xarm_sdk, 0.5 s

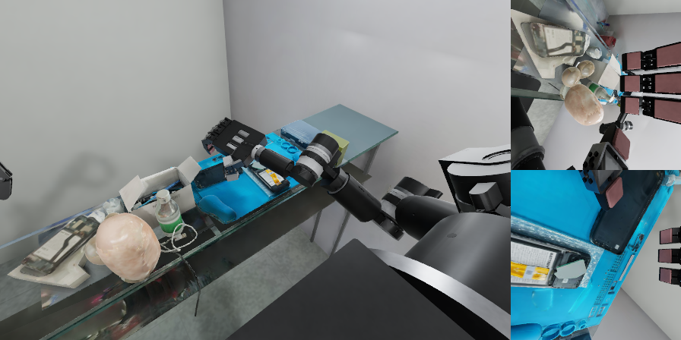R 670 -334 52, 42 68 -61, 83 -56 -5, 100, tips -31 88 163, 22 193 214, 18 219 189, 19 239 159. L 588 174 282, -59 -78 19, -74 62 26, 40, tips -21 -99 156, -32 -139 155, -37 -159 131, -36 -177 103. Base. Head -36 41. Camera 96 -37 595, 61 -43 -66, -58 -82 0
right.set_servo_cartesian([670.1, -333.7, 51.5, -175.4, -52.3, 52.6])
right.set_gripper_position(725)
right.move_thumb(-31.4, 88.5, 163.3)
right.move_index(22.1, 193.4, 213.9)
right.move_middle(18.1, 218.6, 188.9)
right.move_ring(18.6, 238.6, 159.0)
left.set_servo_cartesian([588.3, 173.6, 282.2, 54.3, -71.3, -3.1])
left.set_gripper_position(277)
left.move_thumb(-20.6, -99.3, 155.6)
left.move_index(-32.3, -138.6, 155.2)
left.move_middle(-37.1, -159.1, 130.9)
left.move_ring(-36.3, -176.6, 103.4)
base.move(0.0, 0.0, 0.0)
head.move(-36.2, 41.4)

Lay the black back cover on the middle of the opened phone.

right.set_servo_cartesian([666.8, -332.7, 40.5, -175.4, -52.3, 52.6])
right.set_gripper_position(724)
right.move_thumb(-30.8, 88.7, 163.3)
right.move_index(22.5, 193.8, 214.2)
right.move_middle(18.6, 218.9, 189.1)
right.move_ring(18.9, 238.9, 159.2)
left.set_servo_cartesian([588.2, 173.6, 282.2, 54.4, -71.3, -3.1])
left.set_gripper_position(274)
left.move_thumb(-19.9, -99.4, 155.8)
left.move_index(-32.4, -138.6, 155.3)
left.move_middle(-36.7, -159.9, 131.5)
left.move_ring(-36.4, -176.5, 103.3)
